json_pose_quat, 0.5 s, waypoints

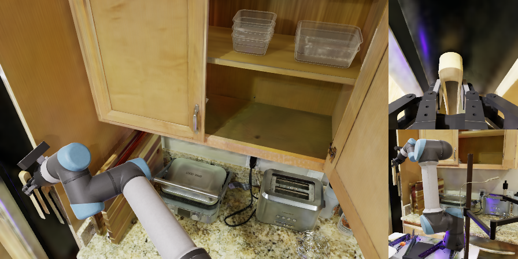R 225 697 500, 0 76 -65, 100 0 0, 23. Camera -208 11 1226, 74 25 -63, 32 -95 0
{"arm": {"position": [0.225, 0.697, 0.500], "rotation": [0.298, -0.642, -0.641, -0.296], "gripper": 0.023}}

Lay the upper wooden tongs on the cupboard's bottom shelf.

{"arm": {"position": [0.225, 0.683, 0.505], "rotation": [0.299, -0.641, -0.642, -0.296], "gripper": 0.000}}
